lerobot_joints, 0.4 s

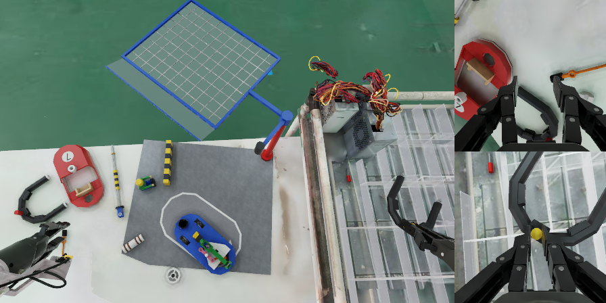R joints 127 -18 -106 75 -86 -53 98, 519 -461 228, 51 6 -86, -6 -99 -11, 13. L joints -96 35 94 -57 78 38 32, 491 469 72, 41 -4 -91, -85 35 -40, 43. Camera 447 23 918, 34 -3 -94, 3 -100 4
{"right_j1.pos": 127.5, "right_j2.pos": -17.7, "right_j3.pos": -105.6, "right_j4.pos": 74.6, "right_j5.pos": -85.5, "right_j6.pos": -53.1, "right_j7.pos": 98.0, "right_grip.pos": 13, "left_j1.pos": -95.9, "left_j2.pos": 34.6, "left_j3.pos": 94.0, "left_j4.pos": -56.8, "left_j5.pos": 78.1, "left_j6.pos": 37.9, "left_j7.pos": 31.5, "left_grip.pos": 43}

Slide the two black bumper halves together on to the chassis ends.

{"right_j1.pos": 127.5, "right_j2.pos": -17.7, "right_j3.pos": -105.6, "right_j4.pos": 74.6, "right_j5.pos": -85.5, "right_j6.pos": -53.1, "right_j7.pos": 98.0, "right_grip.pos": 0, "left_j1.pos": -100.4, "left_j2.pos": 37.8, "left_j3.pos": 103.9, "left_j4.pos": -59.8, "left_j5.pos": 99.9, "left_j6.pos": 34.9, "left_j7.pos": 19.0, "left_grip.pos": 37}
